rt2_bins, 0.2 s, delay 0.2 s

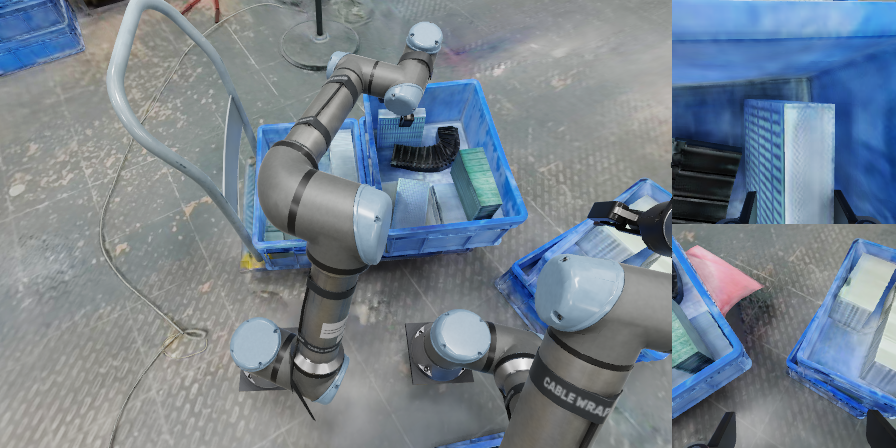R 93 -431 728, 43 -25 -87, -51 -86 0, 88. L 634 -171 457, 23 -1 -97, 97 -3 23, 54. Camera -168 46 1261, 48 -1 -88, -4 -100 -1

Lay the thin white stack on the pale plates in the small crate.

0 128 128 128 128 128 128 0 125 128 122 128 141 128 98
